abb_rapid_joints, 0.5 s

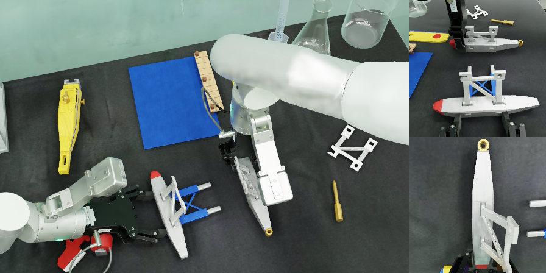R joints 90 10 -126 -50 -11 -48 47, 511 -106 23, 0 0 -100, -5 100 0, 26. L joints -67 39 105 -68 -52 -13 -40, 452 71 17, 11 -82 -56, -99 -13 0, 65. Camera 98 64 821, 51 -12 -85, -23 -97 0
T_ROB_R: MoveAbsJ [89.7,10.2,-125.6,-50.4,-11.2,-48.5,47.2], vmax, fine, tool0;
T_ROB_R: g_MoveTo 26.0;
T_ROB_L: MoveAbsJ [-66.8,39.5,105.2,-67.5,-52.4,-13.4,-39.7], vmax, fine, tool0;
T_ROB_L: g_MoveTo 64.9;

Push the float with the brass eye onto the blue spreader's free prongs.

T_ROB_R: MoveAbsJ [90.0,9.9,-125.5,-50.4,-11.0,-48.7,47.6], vmax, fine, tool0;
T_ROB_R: g_MoveTo 0.0;
T_ROB_L: g_MoveTo 63.6;
